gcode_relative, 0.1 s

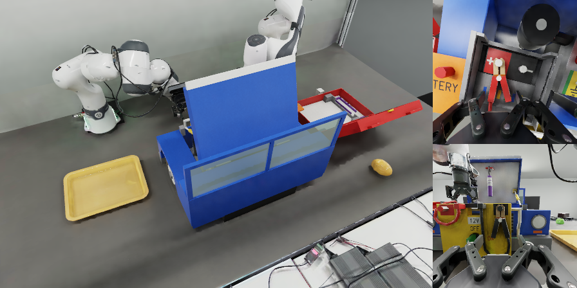R 254 -108 120, 100 1 1, 1 -100 1, 84. L 449 107 206, 4 0 -100, 28 -96 1, 76. Camera 1335 -459 1077, -64 29 -71, 41 91 0

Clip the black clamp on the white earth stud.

T1 G91 G1 X0.0 Y0.0 Z0.0 A0.0 B0.0 C0.0 S85.0
